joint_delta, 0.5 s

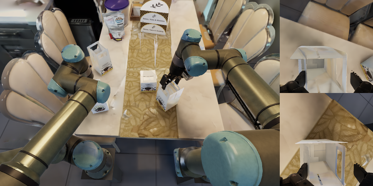R joints 94 -99 115 -100 -80 -30, 368 -83 203, -12 17 -98, -54 81 21, 88. L joints 72 -118 131 -114 -84 57, 362 342 201, 20 6 -98, 94 27 21, 87. Camera -146 49 942, 53 3 -85, 3 -100 -2

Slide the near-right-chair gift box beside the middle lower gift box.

R555498538403397561451 L545581447576432538451
